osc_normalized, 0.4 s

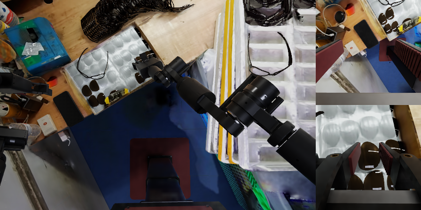R 574 98 51, 48 28 -83, 41 -91 -6, 35. L 372 453 308, 0 -3 -100, -3 -100 3, 86. Camera 225 29 1141, 11 -1 -99, -2 -100 1

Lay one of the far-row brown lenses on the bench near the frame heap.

[0.045, -0.081, 0.092, -0.005, 0.001, -0.033, 0.23, 0.000, 0.000, 0.000, 0.000, 0.000, 0.000, -1.00]
